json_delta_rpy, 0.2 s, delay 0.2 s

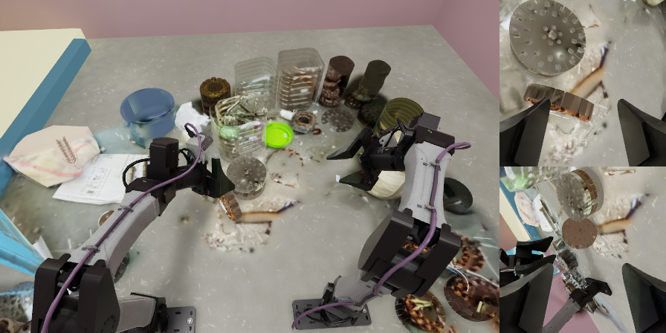R 315 -267 236, 52 53 -67, -45 -49 -74, 75. L 324 47 176, 47 -74 -47, -60 -66 45, 75. Camera -85 -5 837, 57 -3 -82, -6 -100 0

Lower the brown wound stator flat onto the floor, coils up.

{"right": {"grip": 0.86}, "left": {"position": {"x": 1.4, "y": 0.9, "z": 0.4}, "rotation": {"roll": 1.9, "pitch": 6.5, "yaw": 3.8}, "grip": 0.79}}
